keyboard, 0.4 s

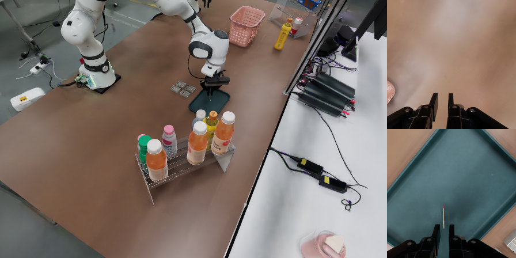R 147 842 877, -1 100 1, -98 0 -19, 16. L 117 592 1380, 0 100 -8, -99 -1 -13, 18. Camera 884, 5 81 59, 100 -6 0

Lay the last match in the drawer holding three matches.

R> f6 w1 L> x1
